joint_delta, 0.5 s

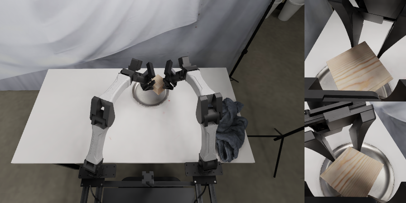R joints 10 128 110 -44 -47 -54, 491 -104 130, 20 77 -60, 97 -24 2, 48. L joints -24 136 123 -40 38 45, 496 -13 118, 19 -75 -64, -98 -18 -8, 48. Camera -94 -19 975, 48 0 -88, -2 -100 -1

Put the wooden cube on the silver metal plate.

R564671754458483563498 L559555585446598581498
